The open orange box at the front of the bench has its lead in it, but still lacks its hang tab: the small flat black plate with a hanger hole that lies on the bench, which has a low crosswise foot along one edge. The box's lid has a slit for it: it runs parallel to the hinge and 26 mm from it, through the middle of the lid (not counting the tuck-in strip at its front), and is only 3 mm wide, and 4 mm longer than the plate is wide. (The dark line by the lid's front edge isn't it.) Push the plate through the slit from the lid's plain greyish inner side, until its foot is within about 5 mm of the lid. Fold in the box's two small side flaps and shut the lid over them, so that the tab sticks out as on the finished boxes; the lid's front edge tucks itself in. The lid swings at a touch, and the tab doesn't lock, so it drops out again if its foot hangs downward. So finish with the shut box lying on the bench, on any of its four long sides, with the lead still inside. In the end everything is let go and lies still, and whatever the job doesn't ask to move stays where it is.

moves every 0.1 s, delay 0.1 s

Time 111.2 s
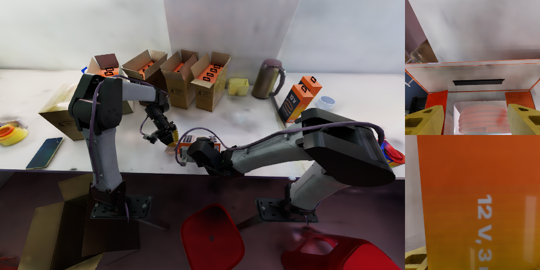C551 R495630338471553580501417556049 L468633340550571451504555583053

R501501498
R501502498
R501501498 L504500499
R501502498 L507500499500499500500
R501502498 L510500499
R501502498 L509500500
R501502498 L511500501
R501501498 L513500502
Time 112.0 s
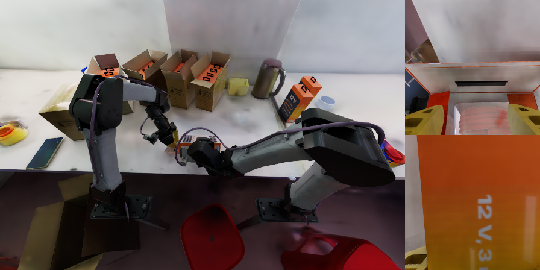C551 R495630338471553580501417556049 L469633340549571450503556583053

R501501498 L513500503
R501502498 L512500503
R501502498 L510499504502498499500
R501502498 L509499504502497498500
R501502498 L508499504502498498500
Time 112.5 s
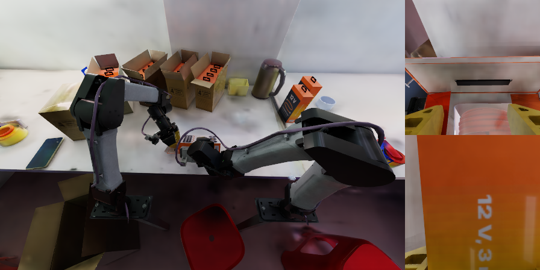C551 R495630338471553580501417556049 L470633339548572450502556583053

R501502498 L508498504502498498500
R501501498 L507497504502498498500
R501502498 L507497503502499498500
R501501498 L505497503
R501502498 L503497502
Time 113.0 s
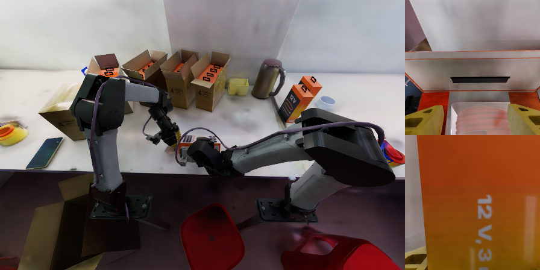C551 R495630338471553580501417556049 L472633340549572451501556583053

R501502498 L501497502
R501502498 L501497501
R501502498 L501497501
R501502498 L501498501
R501502498 L501498501
R501501498
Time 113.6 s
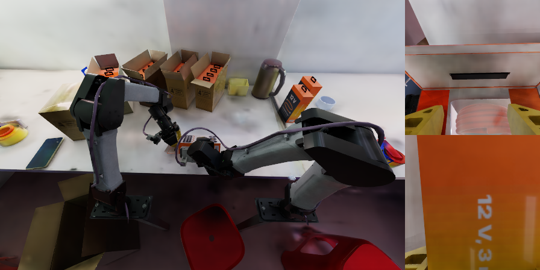C551 R495630338471553580501417556049 L472633340550572452501555584053

R501501498
R501502498
R501499502493499499490 L490489503504500498500
R501495506485499499490 L480478505508500496500
R501495506485499499490 L481479503508501497500
R500495507480498499490 L478477502509501497500
R502495509478498499490 L478480498508503498500
